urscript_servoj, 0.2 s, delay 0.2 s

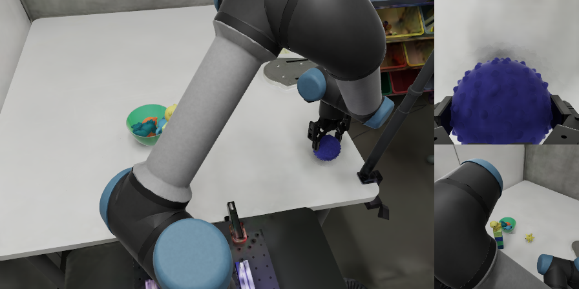R joints -236 -45 96 -132 -103 -69, 406 -463 63, -27 -1 -96, 23 -97 -6, 73. Camera -199 4 864, 63 -12 -76, -19 -98 0
servoj([-4.1185, -0.7854, 1.6717, -2.3035, -1.7986, -1.1963])
rq_move(37)

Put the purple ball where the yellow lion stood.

servoj([-4.1233, -0.7715, 1.6683, -2.3173, -1.8018, -1.2067])
rq_move(158)
